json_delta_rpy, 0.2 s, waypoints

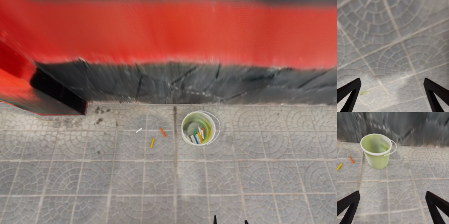R 614 -281 393, 84 -10 -53, -2 -99 15, 99. L 330 512 229, 0 0 -100, -34 -94 0, 99. Base. Camera 816 -36 950, 31 0 -95, 8 -100 2

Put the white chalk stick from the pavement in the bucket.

{"left": {"rotation": {"roll": -0.1, "pitch": 0.0, "yaw": 0.0}}, "base": {"forward": 9.9, "left": -0.4, "turn_left": -0.6}}
